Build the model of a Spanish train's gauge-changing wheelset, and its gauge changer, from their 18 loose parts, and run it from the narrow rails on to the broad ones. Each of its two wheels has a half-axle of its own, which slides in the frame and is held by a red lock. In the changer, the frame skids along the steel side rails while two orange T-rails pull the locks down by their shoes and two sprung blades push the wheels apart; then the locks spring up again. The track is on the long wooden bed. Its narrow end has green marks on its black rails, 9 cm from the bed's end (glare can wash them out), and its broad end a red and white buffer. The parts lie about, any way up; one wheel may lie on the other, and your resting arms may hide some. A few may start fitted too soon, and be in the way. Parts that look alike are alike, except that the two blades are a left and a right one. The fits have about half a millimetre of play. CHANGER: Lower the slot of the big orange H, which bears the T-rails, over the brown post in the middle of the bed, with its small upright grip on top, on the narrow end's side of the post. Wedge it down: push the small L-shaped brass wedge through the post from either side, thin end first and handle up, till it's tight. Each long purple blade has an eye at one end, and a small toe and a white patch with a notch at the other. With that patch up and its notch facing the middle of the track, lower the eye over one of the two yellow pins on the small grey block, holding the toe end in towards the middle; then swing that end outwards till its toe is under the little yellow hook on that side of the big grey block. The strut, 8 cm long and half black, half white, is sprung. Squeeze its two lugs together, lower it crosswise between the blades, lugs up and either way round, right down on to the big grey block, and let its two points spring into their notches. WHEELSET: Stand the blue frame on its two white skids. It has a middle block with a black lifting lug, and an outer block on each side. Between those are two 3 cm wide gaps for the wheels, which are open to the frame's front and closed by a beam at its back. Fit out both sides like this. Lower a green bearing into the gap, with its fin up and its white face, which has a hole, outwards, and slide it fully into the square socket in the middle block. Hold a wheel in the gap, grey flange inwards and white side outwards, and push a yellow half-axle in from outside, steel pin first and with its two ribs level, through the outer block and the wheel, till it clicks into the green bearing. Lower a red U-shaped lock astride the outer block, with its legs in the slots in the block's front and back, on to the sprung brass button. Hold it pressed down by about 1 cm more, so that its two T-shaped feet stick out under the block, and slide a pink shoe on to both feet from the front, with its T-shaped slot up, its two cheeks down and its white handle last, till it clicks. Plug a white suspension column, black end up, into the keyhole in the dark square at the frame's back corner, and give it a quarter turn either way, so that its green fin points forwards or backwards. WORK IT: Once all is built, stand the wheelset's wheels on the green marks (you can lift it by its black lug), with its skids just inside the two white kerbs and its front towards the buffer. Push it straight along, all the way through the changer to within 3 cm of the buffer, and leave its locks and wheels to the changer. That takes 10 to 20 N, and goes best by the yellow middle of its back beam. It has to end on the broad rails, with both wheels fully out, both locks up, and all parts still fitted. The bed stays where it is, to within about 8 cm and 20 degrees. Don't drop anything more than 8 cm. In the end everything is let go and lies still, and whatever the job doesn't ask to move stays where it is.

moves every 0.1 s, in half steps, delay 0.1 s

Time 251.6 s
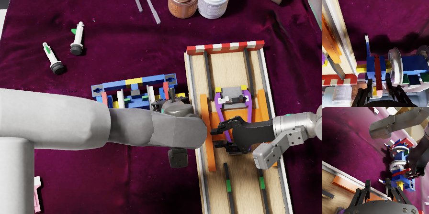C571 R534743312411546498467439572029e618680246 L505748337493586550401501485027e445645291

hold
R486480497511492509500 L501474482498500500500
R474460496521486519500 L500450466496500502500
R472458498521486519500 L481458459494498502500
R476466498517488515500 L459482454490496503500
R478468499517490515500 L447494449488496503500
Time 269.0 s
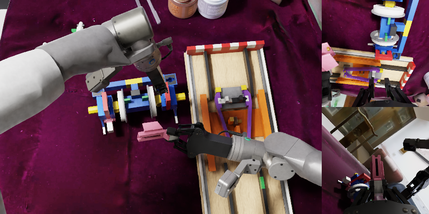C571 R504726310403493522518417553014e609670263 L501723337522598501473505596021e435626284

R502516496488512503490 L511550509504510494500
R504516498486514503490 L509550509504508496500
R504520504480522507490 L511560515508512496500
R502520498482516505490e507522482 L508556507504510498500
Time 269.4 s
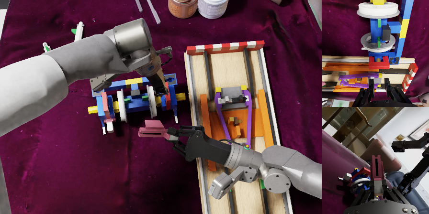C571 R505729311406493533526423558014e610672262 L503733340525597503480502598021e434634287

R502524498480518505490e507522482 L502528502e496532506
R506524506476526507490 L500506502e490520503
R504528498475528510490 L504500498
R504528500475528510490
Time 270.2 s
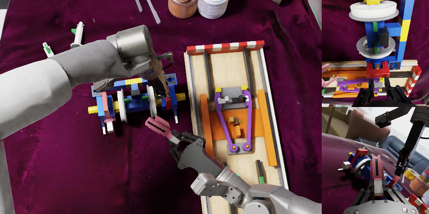C571 R507740313427502568558450564014e610681257 L504740341526596504484500599021e434640289

R500528500473528510490e493532482
R498526500475526510490e493534482
R502526500475528510490 Le494510500
R500524500475528510490 Le494510500
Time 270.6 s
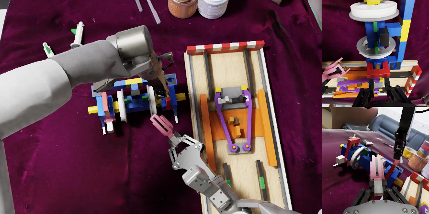C571 R508746314442512581574465558014e608687254 L503740341526597504485500599021e434640289

R498526500475528510490
R498526502475528510490
R498524502475526510490
R500524502477526509490
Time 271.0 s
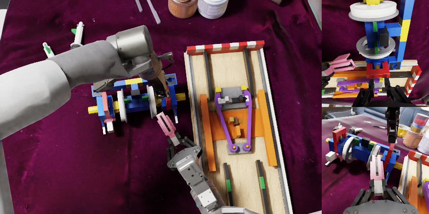C571 R509752315459525588587480546014e604693254 L504740341526596504485500599021e433641289

R500524504477528509490e479540479
R498526502475528510490e476544475
R500526502473530510490
R500524504477528509490
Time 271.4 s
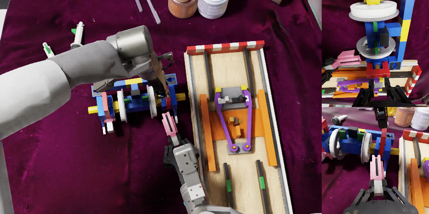C571 R510758316476540589595492529014e600700251 L504740341526596504485500599021e433641289

R496512504488516507490
R498512504494508502490e491522481
R502516504494506500490e493522476
R500518504496504502490
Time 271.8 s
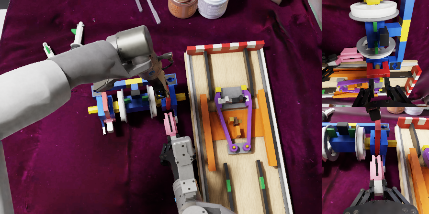C571 R509760317484547587598498519014e596704250 L504740341526596504485500599021e433641289

R500516504496504502490
R500516504496504502490
R500514504496504502490
R500512504e493516480
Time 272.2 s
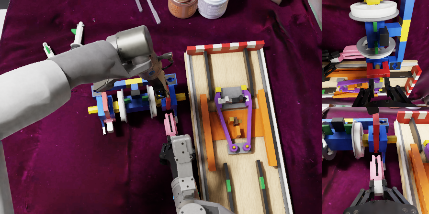C571 R509764317486549586599500517014e594706248 L504740341526596504485500599021e433641289

R500506502e495516480
R502506498
hold
hold
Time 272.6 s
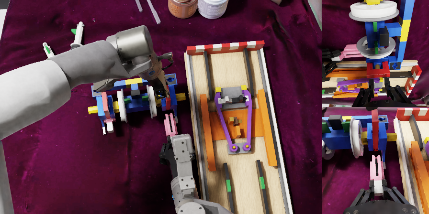C571 R509765318486550585599500516014e594708246 L504740341526596504485500599021e433641289

hold
L500500500500500500540
L500500500500500500540
L500500500500500500533
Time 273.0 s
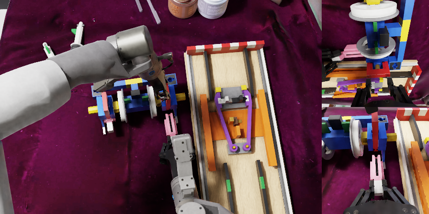C571 R509765318486550585599500516014e594708246 L504740341526596504485500599042e433641289

L500500500500500500515
L500500500500500500505
hold
hold
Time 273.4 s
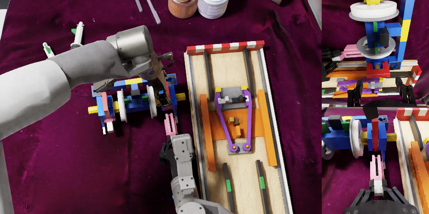C571 R509765318486550586599500516014e594708246 L504740341526596504485500599066e434642289

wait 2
L504512502
L506524502
L506520502
L504516502
L504514504
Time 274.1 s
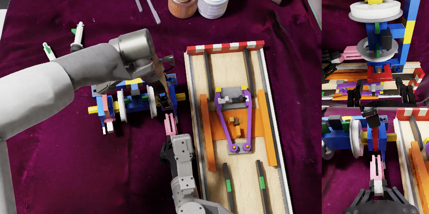C571 R509765318486550586599500516014e594708246 L504743340526597503484501599066e434644290

L504516502
L504514504
L504514504
L502514504
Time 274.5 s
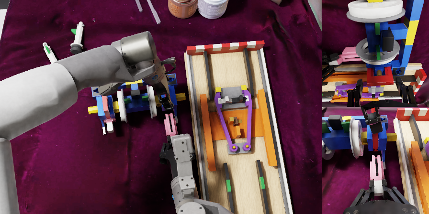C571 R509765318486550586599500516014e594708246 L505746340526596504485501599066e436645290

L502512502
L500508502
L500502502
L500500504
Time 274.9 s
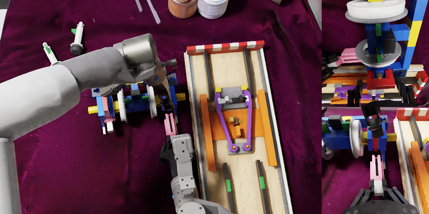C571 R509765318486550586599500516014e594708246 L506748340526596503485501599066e436647290

L500500504
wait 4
L498500502502500500460
L500500500500500500460
L500500498500502500460
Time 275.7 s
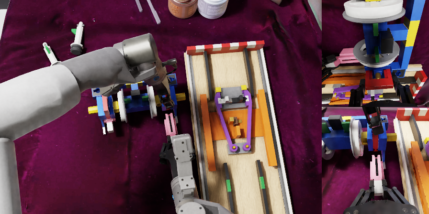C571 R509765318486550586599500516014e594708246 L506748341526596504484500599053e436647290

L498500500500500500460
L500500500500500500460
L500500500500500500460
L500504500
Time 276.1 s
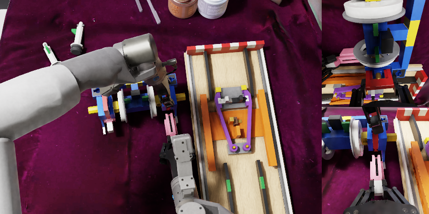C571 R509765318486550586599500516014e594708246 L506748341526596504485500599050e436647290

L500510498
L500512498
L500512498
Re497508486 L498510498
Re497508486 L498508498
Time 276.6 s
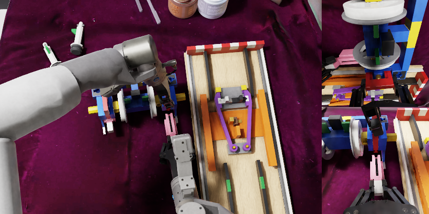C571 R509765318486550586599500516014e594708246 L506749341526596504485500599050e437648291

L498506498
L498504498
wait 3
R500498506
R499496510
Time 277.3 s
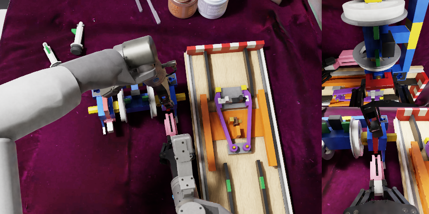C571 R509765318486550586599500516014e593709244 L506750341526596504485500599050e437648291

R499496514
R497498516
R499498514e495508490
R499498512e495510486
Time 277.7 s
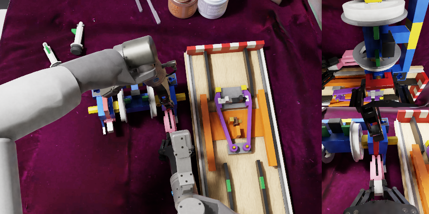C571 R509764320486550585599500516014e593709245 L506750341526596504485500599050e437648291

R501502512
R501500512
R499500512
R499500514
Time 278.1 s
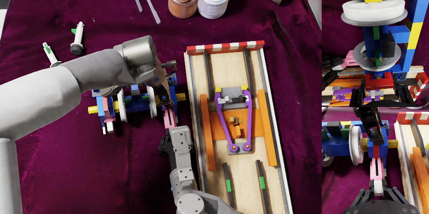C571 R508764322486550586599500516014e592710244 L506750341526596504485500599050e437648291

R499500512
R499500512
R499500514e494508492
R499500512e495508490
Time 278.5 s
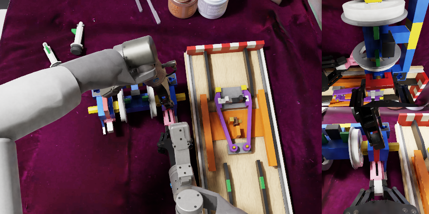C571 R508764325486550586599500516014e591710244 L506750341526596504485500599050e437648291

R499500510
R499500512
R499500512
R499500514
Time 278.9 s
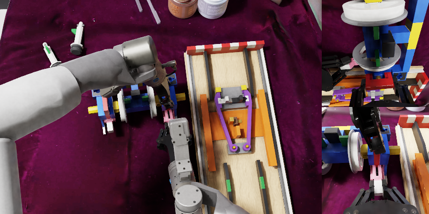C571 R508764327486550586599500516014e590711244 L506750341526596504485500599050e437648291

R499500514
R499498512
R499498512
R499500514
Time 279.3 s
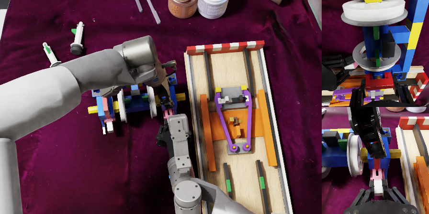C571 R507764329486550585599500516014e589711245 L506750341526596504485500599050e437648291

R499500514e494506496
R499498514e494506496
R499500514
R499500512
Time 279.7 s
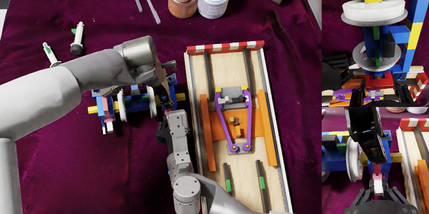C571 R507764332486550585599500516014e588712245 L506750341526596504485500599050e437648291

R500498506
R502498504
R502498504
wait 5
R502498502500500500517 L502500500500500500517
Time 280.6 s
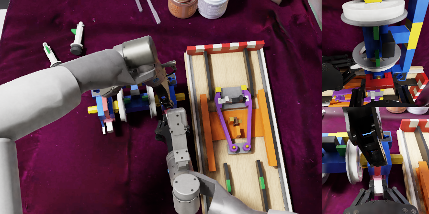C571 R507764333486550585599500516014e587712245 L506750341526596505485499599050e437648291

R502498502500500500517 L502500500500500500517
R500498502500500500514 L502500500500500500515
L502498504
L502498504
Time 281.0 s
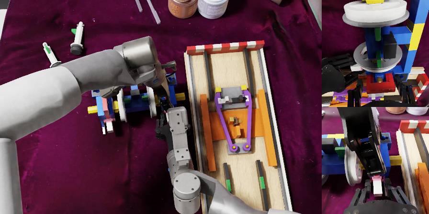C571 R507764333486550586599500516029e588711245 L506751341526597504485500599065e436648290

L502498504
L500498504
R503484478 L494472502502498498500
R507466457 L486446501502494498500
R528458460 L477446511504484498500
R546458473 L473462516504478498500
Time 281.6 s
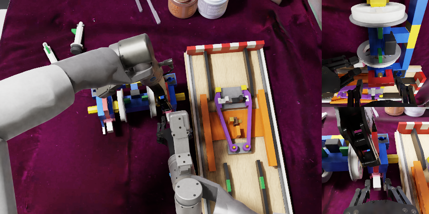C571 R508759329486550585599500516029e591710243 L503745340526596505481500598066e433645290

R555458483e552482465 L471472512504476498500
R558462492493494510500e566466462 L461480518504472498500
R560468498481486521500 L451488523504466498500
R551474509489492511500 L467492518504478498500
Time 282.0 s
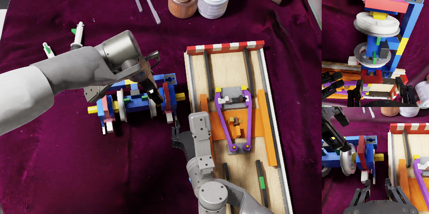C571 R518752325479554582598507520030e603705238 L495741343525596512462498592066e425644287

R549470513491492511500 L469496514502480498500
R553474507481486521500 L457496521504470498500
R553474517491494511500 L465498516504478498500
R553478519491502491500 L467496514504478498500
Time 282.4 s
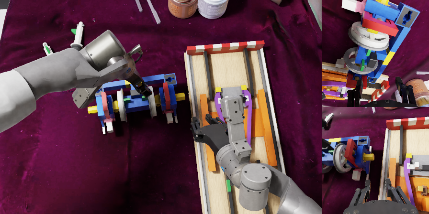C571 R528747327466559573594521526030e615693234 L487741347522596518446497584066e418645285

R557482512483506481500 L455496521504468498500
R545476519493506486500 L465496516502478498500e483494491
R541482521491506485500 L467496516502478498500e485492491
R557494520481508477500 L451494525506470500500
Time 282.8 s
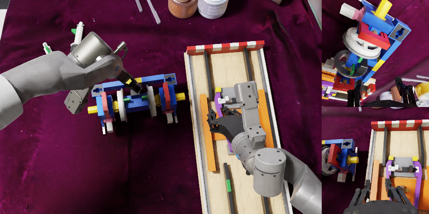C571 R538745329475569568597514522030e618689236 L480741349520595523432497573066e413647283

R544486527491506485500e491504515 L463496520506478500500
R540490534495504488500e493506510 L471498516504480498500
R554502533491506487500 L463496518504474496500
R550496535493506488500 L461496518504476498500
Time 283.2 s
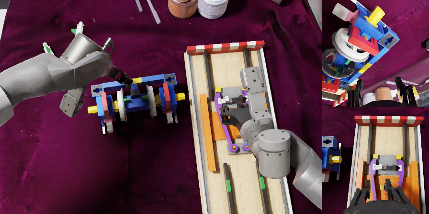C571 R547744333486577562598504518030e616689240 L472741353516595529420496559066e410647281

R502496540498504494500 L459496521504474498500
R463498548 L449496525504466498500
R466500530 L440498528504462500500
R491500511 L440498528506462498500
